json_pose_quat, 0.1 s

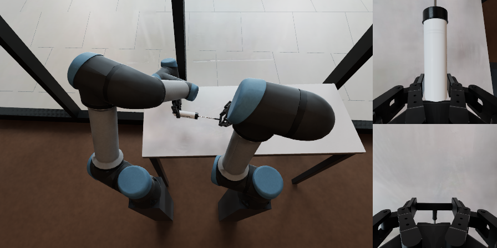R 382 -131 78, 6 40 -91, -99 17 0, 55. L 425 104 72, -43 -13 -89, -90 17 41, 33. Camera -188 36 1086, 47 2 -88, 1 -100 -2
{"right": {"position": [0.382, -0.131, 0.078], "rotation": [0.157, -0.630, 0.748, 0.135], "gripper": 0.055}, "left": {"position": [0.425, 0.104, 0.072], "rotation": [0.213, 0.638, -0.734, -0.095], "gripper": 0.033}}

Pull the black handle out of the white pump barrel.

{"right": {"position": [0.382, -0.134, 0.078], "rotation": [0.157, -0.630, 0.749, 0.134], "gripper": 0.022}, "left": {"position": [0.425, 0.103, 0.072], "rotation": [0.214, 0.638, -0.734, -0.096], "gripper": 0.000}}
